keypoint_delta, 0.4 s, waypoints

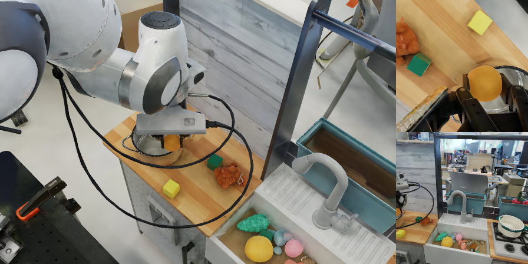R -60 808 559, 2 100 -6, -100 2 -3, 39. Camera 1078, 0 81 59, 100 0 0

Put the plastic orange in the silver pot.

R471511533465500496546498486
